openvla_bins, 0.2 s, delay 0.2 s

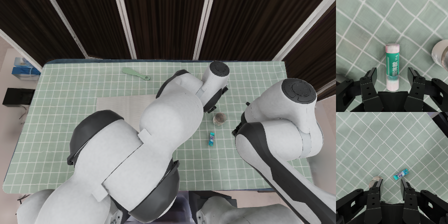R 272 65 690, -2 34 94, -72 65 -25, 32. L 165 -33 904, -2 34 94, 62 74 -25, 55. Camera 880, 1 -34 -94

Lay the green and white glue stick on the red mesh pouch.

128 128 128 128 128 128 99 128 130 133 128 128 128 165
